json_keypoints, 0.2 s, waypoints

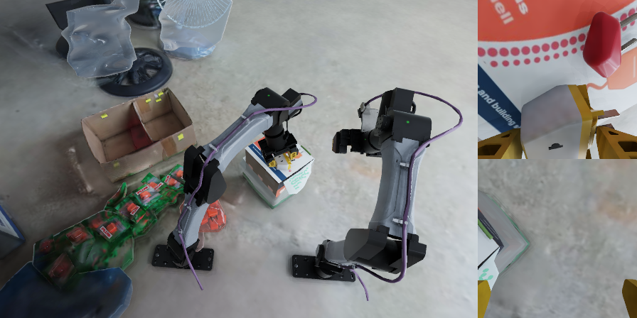R 280 -277 305, 47 0 -88, -2 -100 -1, 93. L 275 -71 224, -8 -30 -95, 36 -90 25, 48. Camera -180 36 894, 56 4 -83, 7 -100 0
{"right": {"points": [224.0, -276.5, 410.7, 281.2, -220.4, 305.0, 278.7, -333.4, 304.0]}, "left": {"points": [284.8, -35.6, 338.4, 287.6, -102.0, 232.8, 263.2, -40.9, 215.7]}}

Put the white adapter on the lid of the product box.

{"right": {"points": [223.9, -276.4, 410.8, 281.1, -220.3, 305.1, 278.7, -333.2, 304.2]}, "left": {"points": [283.3, -35.7, 340.4, 288.4, -109.2, 236.8, 258.3, -34.0, 215.8]}}
